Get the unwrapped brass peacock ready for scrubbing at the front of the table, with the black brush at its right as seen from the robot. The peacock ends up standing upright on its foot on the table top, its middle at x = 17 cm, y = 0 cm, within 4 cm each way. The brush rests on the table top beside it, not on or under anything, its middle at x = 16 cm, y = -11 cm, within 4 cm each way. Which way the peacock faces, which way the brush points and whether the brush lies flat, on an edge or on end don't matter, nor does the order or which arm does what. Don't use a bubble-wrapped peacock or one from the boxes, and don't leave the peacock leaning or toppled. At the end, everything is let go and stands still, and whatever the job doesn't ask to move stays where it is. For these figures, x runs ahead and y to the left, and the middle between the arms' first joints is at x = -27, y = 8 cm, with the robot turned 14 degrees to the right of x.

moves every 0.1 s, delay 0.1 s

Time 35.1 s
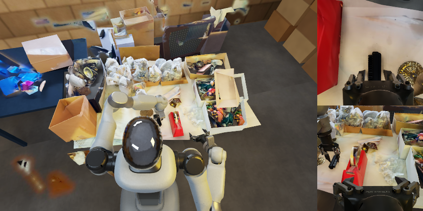C558 R575799384478559578596498529102e570759238 L508841421500600500404500472051e439716391

hold
hold
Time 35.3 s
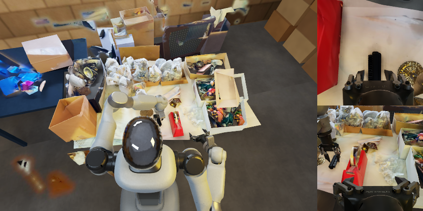C558 R575799384478559578596498529102e570759238 L508841421500600500404500472051e439716391

hold
L500492500
L500484500
L501470501
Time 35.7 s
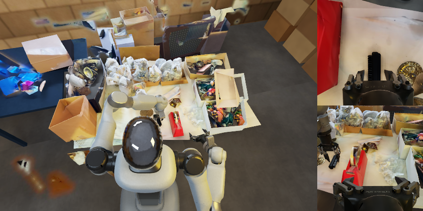C558 R575799384478559578596498529102e570759238 L508838421500600500404500472051e438714391

L501462499
L501456500
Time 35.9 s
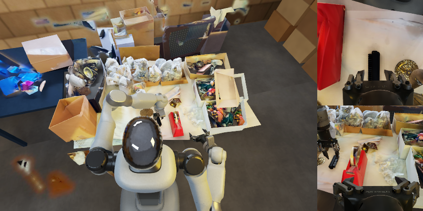C558 R575799384478559578596498529102e570759238 L508831422500600500404500472051e437710391

L501456499
L501463499
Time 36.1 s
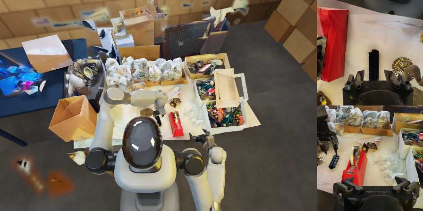C558 R575799384478559578596498529102e570759238 L508822422500600500404500472051e435704391

L501470498e490489499
L499480498e492496500
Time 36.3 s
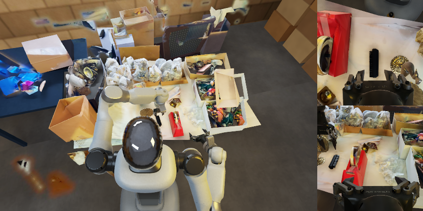C558 R575799384478559578596498529102e570759238 L508816421500600500404500472051e433702391

L501486499
L500494499
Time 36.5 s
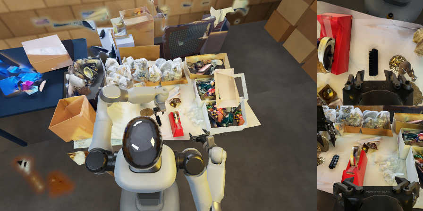C558 R575799384478559578596498529102e570759238 L509813421500600500404500472051e432701391

L500497499
hold
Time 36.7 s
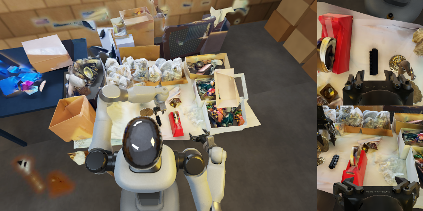C558 R575799384478559578596498529102e570759238 L509812421500600500404500473051e432701391

hold
hold
